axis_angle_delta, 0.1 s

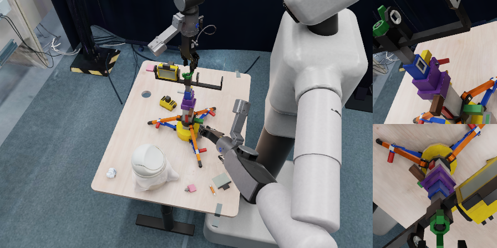R 357 -82 407, -3 0 -100, 70 -71 -2, 31. L 266 81 272, 51 -70 -49, -83 -27 -49, 18. Camera 214 696 1121, 11 -59 -80, -98 -19 0

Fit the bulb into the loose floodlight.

right position: 0.9 -0.8 2.3; rotation: 0.31 -0.28 0.91 1.6; gripper: 3.1
left position: -1.7 2.6 -1.9; rotation: 0.31 0.73 0.61 5.0; gripper: 1.8
